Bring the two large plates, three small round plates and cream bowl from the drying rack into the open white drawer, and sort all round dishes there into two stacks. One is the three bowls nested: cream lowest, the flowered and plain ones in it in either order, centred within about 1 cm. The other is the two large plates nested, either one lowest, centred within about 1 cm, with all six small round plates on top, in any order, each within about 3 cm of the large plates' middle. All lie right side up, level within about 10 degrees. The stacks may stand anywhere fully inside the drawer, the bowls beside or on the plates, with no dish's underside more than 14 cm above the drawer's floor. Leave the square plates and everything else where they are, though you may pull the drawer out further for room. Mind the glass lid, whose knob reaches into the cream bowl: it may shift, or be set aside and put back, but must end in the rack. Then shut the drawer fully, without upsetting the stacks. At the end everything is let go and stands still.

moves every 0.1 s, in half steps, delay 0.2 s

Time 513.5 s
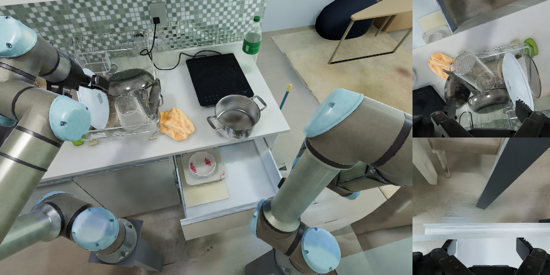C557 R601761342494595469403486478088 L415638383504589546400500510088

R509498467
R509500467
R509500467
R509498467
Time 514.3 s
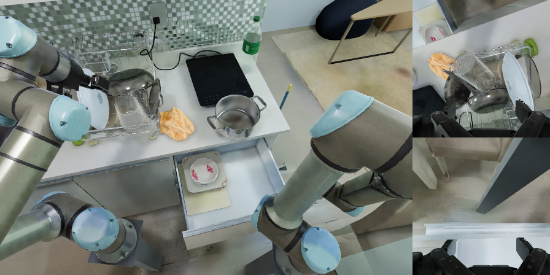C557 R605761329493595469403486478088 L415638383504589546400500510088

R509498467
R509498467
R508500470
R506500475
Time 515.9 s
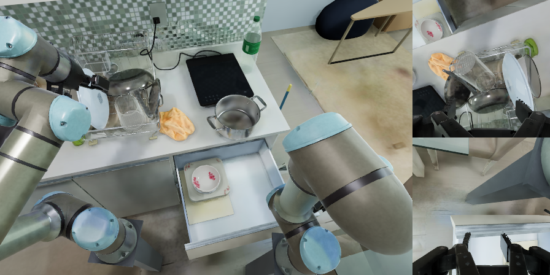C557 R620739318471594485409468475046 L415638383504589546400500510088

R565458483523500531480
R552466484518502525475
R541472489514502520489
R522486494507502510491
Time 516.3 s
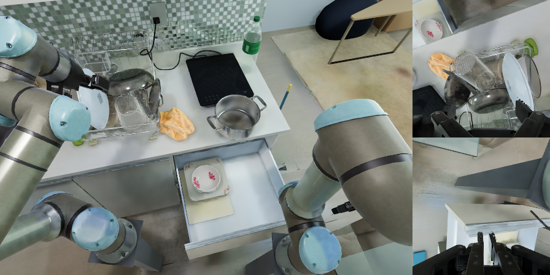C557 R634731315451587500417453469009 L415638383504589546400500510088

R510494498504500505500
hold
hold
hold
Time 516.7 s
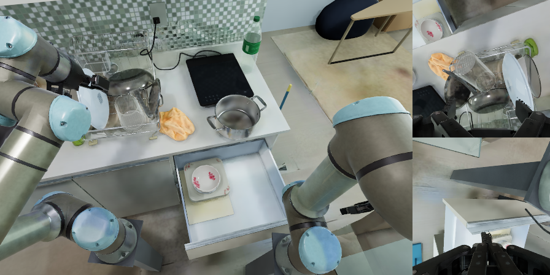C557 R636729314447584503419450468000 L415638383504589546400500510088

L499502503497500499500
L495512513491500495500
L488522532482500489500
L477534550475498481500
L461540567472496473500
L440548579475494465500
L416550590479492459500
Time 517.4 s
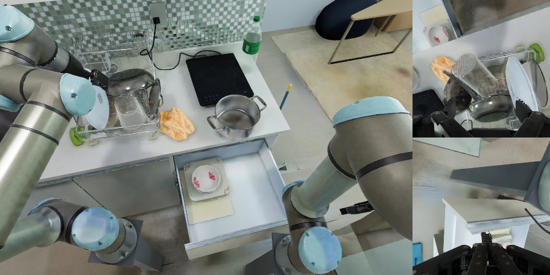C557 R636729314446584503419450468000 L412642389511593535401509509088

L394552589485490454500
L380550583494488454500
L377544566500488458500
L393534550504488467500
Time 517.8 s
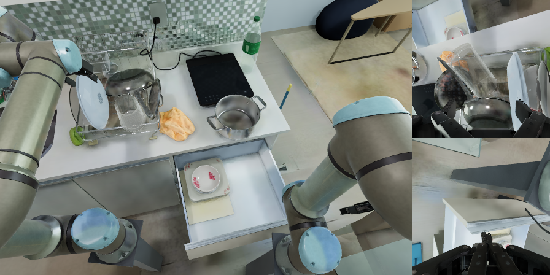C557 R636729314446584503419450468000 L396652405534591525406535501088

L426520530503492479500
L466510512502496490500
L491502504
hold
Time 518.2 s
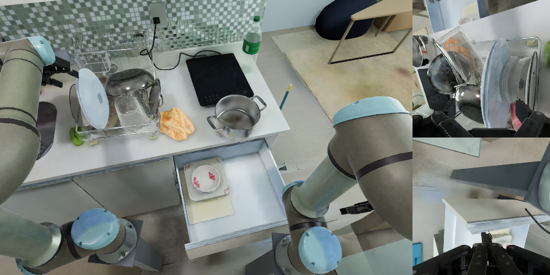C557 R636729314446584503419450468000 L379658413549582529415552496088

hold
hold
L508510503501498502480
L514518507499498503480
L519524509499498503481
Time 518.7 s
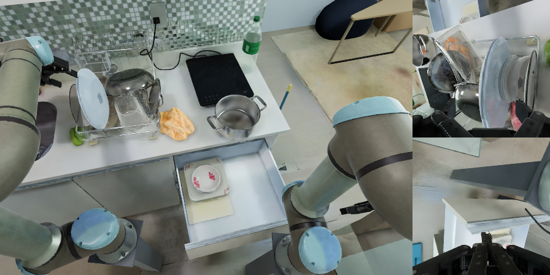C557 R636729314446584503419450468000 L379658413549582529415552496086

L518520509
L518524509499500503477
L518524509499500503477
L520526510499500503480
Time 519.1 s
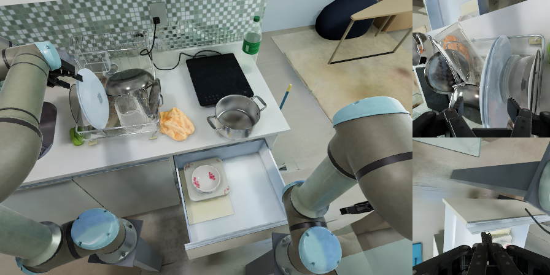C557 R636729314446584503419450468000 L382662415548583529414551495067

L520526510499498503495
L514518507
L511520506499500503490
L512520507500500500490
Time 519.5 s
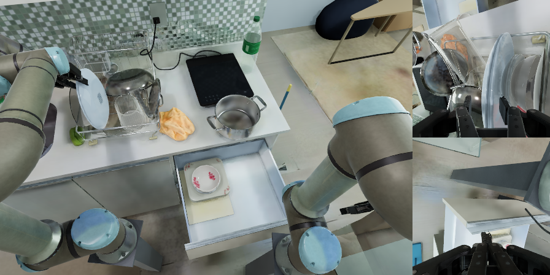C557 R636729314446584503419450468000 L385666416546584529414550494045

L510516507500500500460
L504508503500500500465
L500500500500500500468
L500500500500500500483
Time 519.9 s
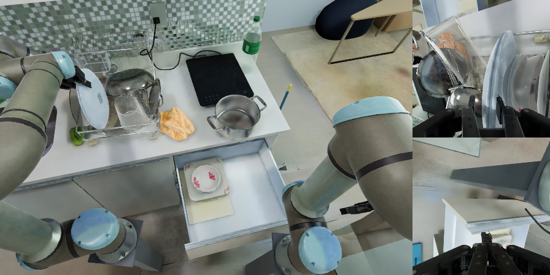C557 R636729314446584503419450468000 L387669417546584529413550494025

L501498502500500500491
L501498502500500500491
L501498502500500500490
hold
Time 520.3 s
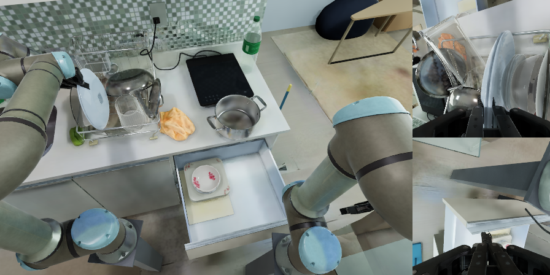C557 R636729314446584503419450468000 L387669417546584529413549494010

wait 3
L506478499
L512458497
L518438496
L517436494
L519434493
L517430490
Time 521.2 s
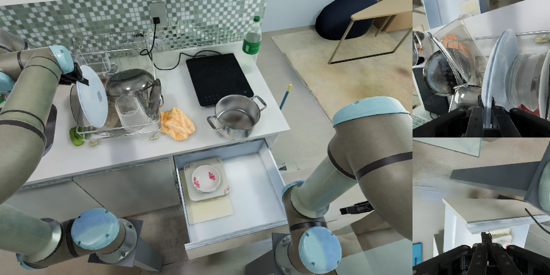C557 R636729314446584503419450468000 L389663417546584528413549493009

L517418485
L515410480
L515402466498502510491
L515402456495502518491
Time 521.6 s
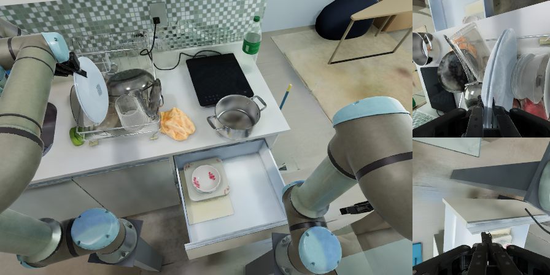C557 R636729314446584503419450468000 L393648414546584528413550494009

L515414447491504528491
L514430445487502535491
L511444444485504538491
L512448446486504540491
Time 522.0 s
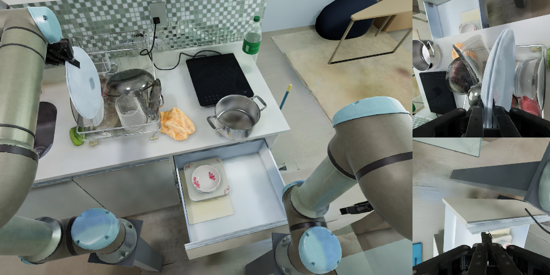C557 R636729314446584503419450468000 L395634407536590524408538493009

L510452447485504538491
L512452446486504540491
L510452447485504538491
L510452447486506540491
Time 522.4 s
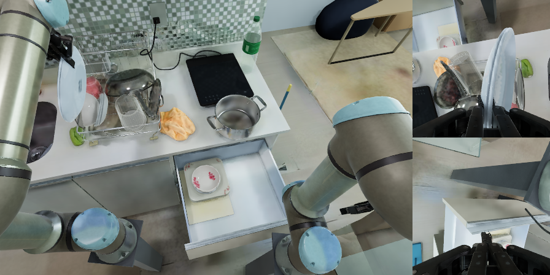C557 R636729314446584503419450468000 L397625397513598514401514493009

L509452449485504538491
L509454449486504537491
L506462460490502531491
L505472469491504524491
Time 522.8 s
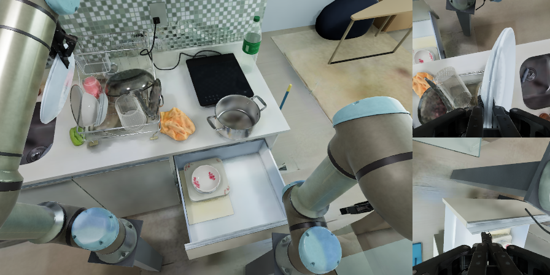C557 R636729314446584503419450468000 L399617388489599504401489496009

L501484484495502513491
L501492493
hold
hold
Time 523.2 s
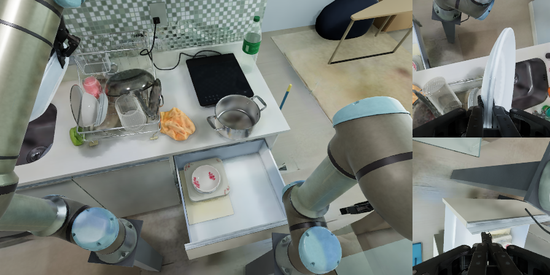C557 R636729314446584503419450468000 L401612383476597499403476498009

hold
L505502502502504499491
L527508511502516499491
L562518524504536498491
L599528533506556499491
L631538534510574498491
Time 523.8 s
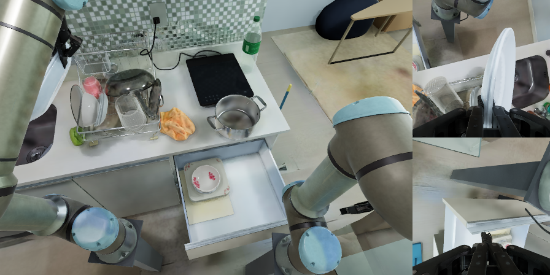C557 R636729314446584503419450468000 L405613384476597502403476507009

L661544528512588497491
L685550517513600499491
L704554497513608500491
L714558475515614500491
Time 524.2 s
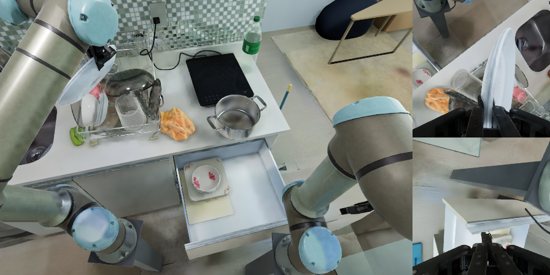C557 R636729314446584503419450468000 L428620389482597517415476546009

L717558449517618499491
L711558428520618500491
L699558407522616501491
L681556391523610498491
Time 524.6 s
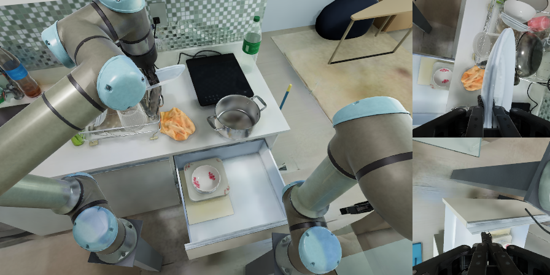C557 R636729314446584503419450468000 L471631382504594535474467591009

L658552380523602498491
L633548378522592496491
L608542386521580497491
L581534400518566496491
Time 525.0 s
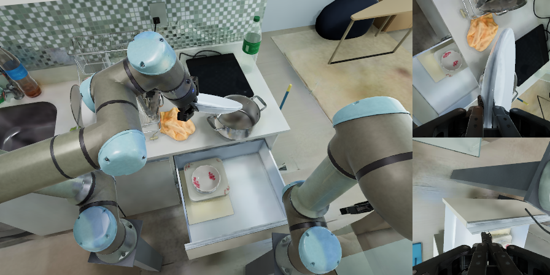C557 R636729314446584503419450468000 L499640364527589537528456585009

L557524423514548496491
L533514452507530497491
L513506481504512498491
L504500494
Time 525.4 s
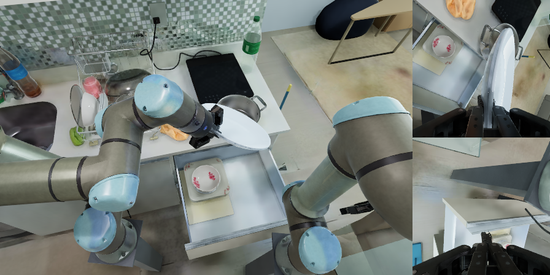C557 R636729314446584503419450468000 L513646347542585533557447563009

hold
hold
hold
hold
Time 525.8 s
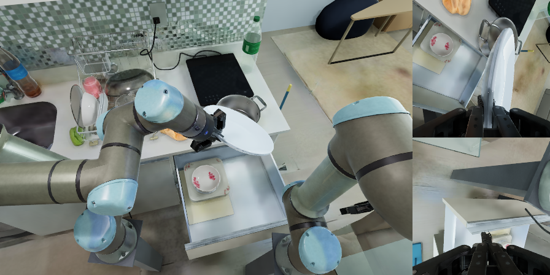C557 R636729314446584503419450468000 L514647346544584532558446561009

L505502502
L518510500498504501491
L538524500498508501491
L559540499499512503491
L578554501499512503491
L591572502498516505491
L599590504498518505491
